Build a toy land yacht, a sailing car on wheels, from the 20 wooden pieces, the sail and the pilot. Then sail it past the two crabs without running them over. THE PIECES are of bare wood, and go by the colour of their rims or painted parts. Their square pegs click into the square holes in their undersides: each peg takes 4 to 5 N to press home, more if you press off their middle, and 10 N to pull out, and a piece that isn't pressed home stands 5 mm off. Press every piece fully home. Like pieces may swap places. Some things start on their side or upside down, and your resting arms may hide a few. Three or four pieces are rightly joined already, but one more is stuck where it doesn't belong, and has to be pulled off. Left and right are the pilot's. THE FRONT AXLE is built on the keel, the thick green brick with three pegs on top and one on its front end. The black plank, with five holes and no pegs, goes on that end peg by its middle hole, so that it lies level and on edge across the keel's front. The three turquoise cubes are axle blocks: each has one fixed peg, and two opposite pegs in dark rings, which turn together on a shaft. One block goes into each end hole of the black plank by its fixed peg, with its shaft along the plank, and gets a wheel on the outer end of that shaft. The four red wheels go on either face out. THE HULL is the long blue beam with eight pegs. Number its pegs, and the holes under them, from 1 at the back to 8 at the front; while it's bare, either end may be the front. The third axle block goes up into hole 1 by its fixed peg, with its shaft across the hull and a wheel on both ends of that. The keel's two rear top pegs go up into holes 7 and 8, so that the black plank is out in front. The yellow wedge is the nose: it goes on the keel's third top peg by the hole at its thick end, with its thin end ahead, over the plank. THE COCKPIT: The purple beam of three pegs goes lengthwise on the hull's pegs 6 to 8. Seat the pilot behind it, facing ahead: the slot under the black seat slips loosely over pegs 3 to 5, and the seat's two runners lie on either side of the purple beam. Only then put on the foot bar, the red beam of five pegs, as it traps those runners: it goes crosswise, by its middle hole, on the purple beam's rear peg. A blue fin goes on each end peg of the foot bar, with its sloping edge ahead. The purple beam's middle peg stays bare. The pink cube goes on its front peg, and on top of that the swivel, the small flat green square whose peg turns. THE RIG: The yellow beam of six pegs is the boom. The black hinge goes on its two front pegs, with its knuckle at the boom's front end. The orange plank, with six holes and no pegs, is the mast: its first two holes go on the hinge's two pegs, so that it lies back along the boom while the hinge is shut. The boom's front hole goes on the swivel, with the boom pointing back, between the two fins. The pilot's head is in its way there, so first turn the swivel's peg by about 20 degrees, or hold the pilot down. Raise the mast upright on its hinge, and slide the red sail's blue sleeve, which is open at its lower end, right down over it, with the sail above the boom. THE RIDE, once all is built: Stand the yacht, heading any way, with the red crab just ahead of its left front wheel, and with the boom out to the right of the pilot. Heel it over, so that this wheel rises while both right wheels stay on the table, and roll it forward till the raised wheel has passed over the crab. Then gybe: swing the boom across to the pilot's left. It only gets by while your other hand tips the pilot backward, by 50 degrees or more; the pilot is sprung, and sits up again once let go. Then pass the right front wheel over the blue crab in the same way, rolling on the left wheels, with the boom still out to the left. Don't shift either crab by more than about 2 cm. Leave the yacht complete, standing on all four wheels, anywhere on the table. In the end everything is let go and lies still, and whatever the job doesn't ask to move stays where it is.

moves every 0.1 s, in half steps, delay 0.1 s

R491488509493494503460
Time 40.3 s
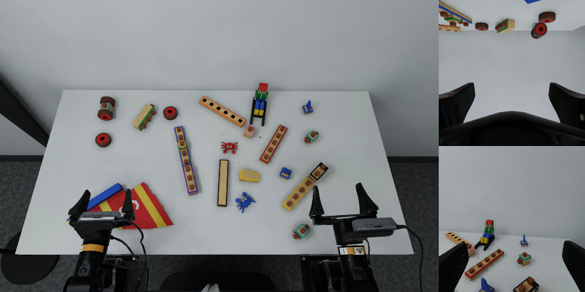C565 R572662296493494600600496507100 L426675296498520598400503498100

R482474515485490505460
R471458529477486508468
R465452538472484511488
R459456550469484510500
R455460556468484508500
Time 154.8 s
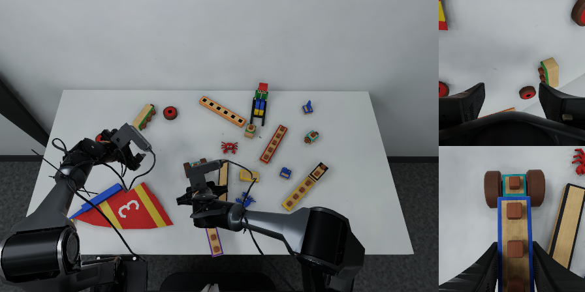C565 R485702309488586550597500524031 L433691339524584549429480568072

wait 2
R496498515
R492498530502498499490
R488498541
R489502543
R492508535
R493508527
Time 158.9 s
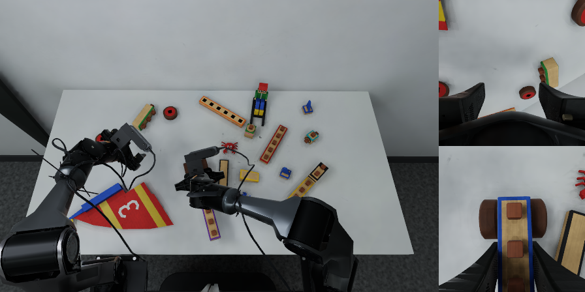C565 R482704320488586549597499525031 L433691339524584549429480568072

R497498499
R497496499
R496496500
R496496500
R497498499
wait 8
R498500501
R498502501
R498504501
R500504500
R500506500
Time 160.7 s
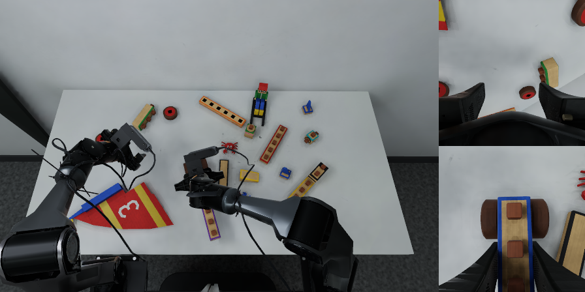C565 R482704320487586549597500526031 L433691339524584549429480568072

R502508499
R504510498
R504510498497502499490
R505510498
R506510499
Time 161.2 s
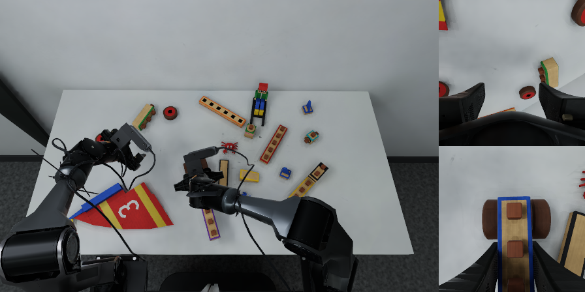C565 R482704320486586549596500526031 L433691339524584549429480568072

R506510499
R505510498
R506510499
R506510499
R506510499
R506510499
R505510498
R505510498
R505510498
R505508498
R505510498
R505508498
R504508498
R504508498
R505508498
R505508498
R504508498
R504508498
R505508498
R505508498
R504508498
R504508498
R505508498
R513508500
R521510502498504495490
R514506502498502496490
R508502503499502498490
R504502498
R501504497499500498490
R502506495
R502506490
R508508490498502496490
R513510490498502495490
R518512492497504493490
R522512495497504493490
R521510497498504495490
R522508499499504494490
R518506501498502496490
R514504502
R508504503499500498490
R503504501
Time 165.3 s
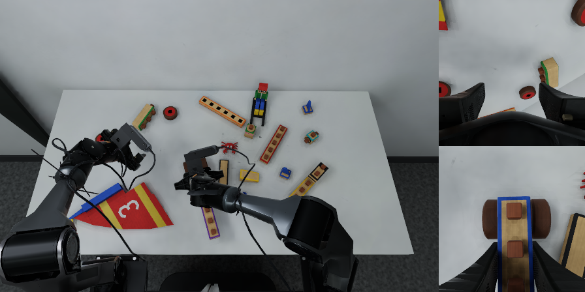C565 R481704320485586549596502526031 L433691339524584549429480568072

R500504496
R499506494
R499506489
R503510488498502496490
R509510487498502495490
R516512486498502495490
R520510491498504492490
R525510493498504492490
R520508495499502494490
R513506499
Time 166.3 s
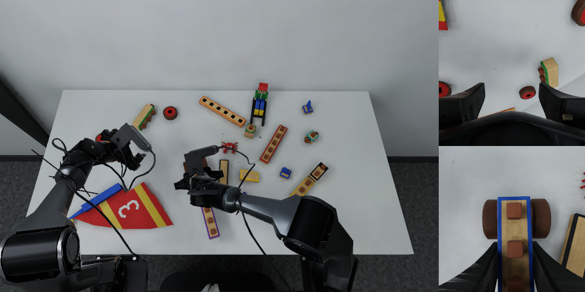C565 R481704320485586549596502526031 L433691339524584549429480568072

R506504499501500497490
R507506497
R506510495498502496490
R508510494
R511510495
R508508494
R506508495
R506508495
R506510495
R506508495
R506508495
R506508495
R506508495
R506508495
R507508497
R508508498
R508508498
R508508498
R508508498
R507508497
R507508497
R508508498
R508508498
R508508498
R508508498
R508508498
R507508497
R507506497
R506490495
R506472493
R511476480
R510480469
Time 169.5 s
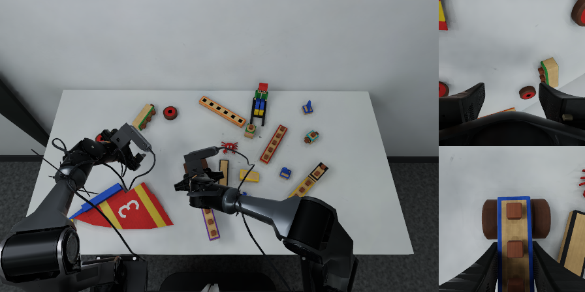C565 R482704319487587548597500526031 L433691339524584549429480568072

R510480465
R503474468502498505490
R499474474503498507490
R496472486503498507490
R494472492505498506490
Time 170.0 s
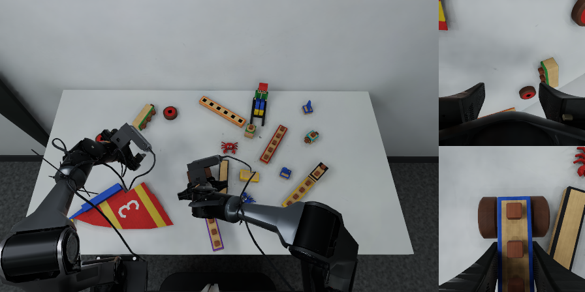C565 R485705312490588546597498524031 L433691339524584549429480568072

R494474492505498506490
R495474489505498506490
R496474486505496506490
R496474486505496506490
R494474492505496506490
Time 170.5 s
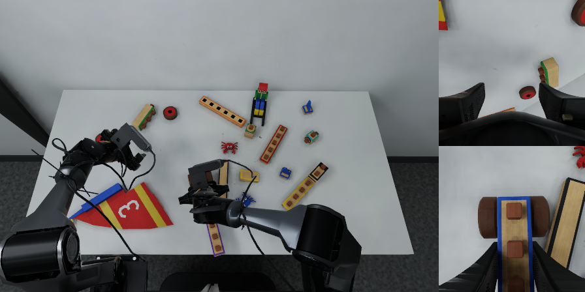C565 R486705309490588546597498524031 L433691339524584549429480568072

R493474499505498506490
R490474502505498506490
R491474504505498506490
R491474504505496506490
R491474504505496506490
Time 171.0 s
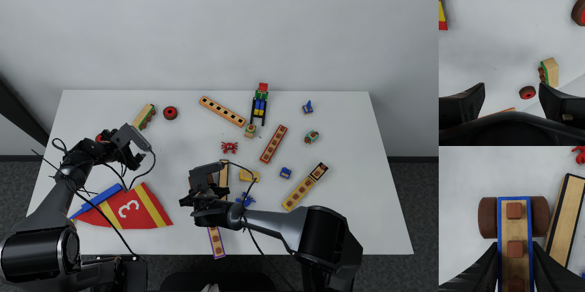C565 R487705308490588547597498524031 L433691339524584549429480568072

R491474504505496506490
R491474504505496506490
R489474505505496506490
R489474505505496506490
R489476505502498505490
R489476505502498505490
R489476505503498507490
R489476505503498507490
R489476505503498507490
R489476505502498505490
R489478505502498505490
R489478505502498505490
R489478505503498507490
R489478505503498507490
R489478505502498505490
R488478503502498505490
R488478503502498505490
R489478505502498505490
R489478505503498507490
R489478505503498507490
R489478505502498505490
R489478505502498505490
R489480505502498505490
R491484504502498505490
R489486505502498505490
R489490505502498505490
R489492505502498505490
R489496505502498505490
R489494505504496505490
R489494505504496505490
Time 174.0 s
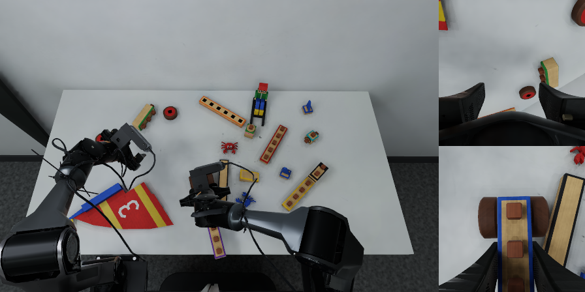C565 R487705308491588547597498523031 L433691339524584549429480568072

R489492505502496505490
R487492506502498505490
R487492506502496505490
R486490504502496505490
R486492504502496505490
R486492504502496505490
R486492504502496505490
R486492504502496504490
R486492504502496504490
R488492503
R488492503
R488492503
R488492503
R488492503
R488492503
R488492503
R491492504
